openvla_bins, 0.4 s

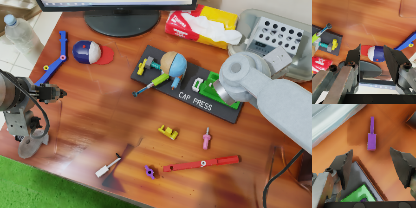R 300 -46 839, 43 2 90, 52 81 -27, 49. L -226 -24 673, 20 -2 98, -98 -7 19, 30. Camera 842, 0 -31 -95

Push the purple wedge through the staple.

131 130 133 130 130 137 137 128 128 128 128 128 128 86
